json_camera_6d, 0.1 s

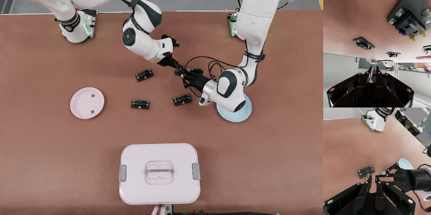R 91 -209 1032, 61 15 78, 62 52 -59, 18. L 113 -184 1050, -61 -51 60, -73 66 -18, 16. Camera 1034, -2 -35 -94
{"right": {"position": [0.091, -0.209, 1.032], "rotation": [0.491, -0.843, -0.221, 0.620, 0.516, -0.591], "gripper": 0.018}, "left": {"position": [0.113, -0.184, 1.050], "rotation": [0.305, 0.552, 0.776, -0.728, 0.661, -0.184], "gripper": 0.016}}

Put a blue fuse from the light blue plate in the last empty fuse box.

{"right": {"position": [0.097, -0.205, 1.036], "rotation": [0.486, -0.846, -0.217, 0.617, 0.509, -0.601], "gripper": 0.018}, "left": {"position": [0.113, -0.184, 1.050], "rotation": [0.303, 0.553, 0.776, -0.728, 0.660, -0.186], "gripper": 0.000}}
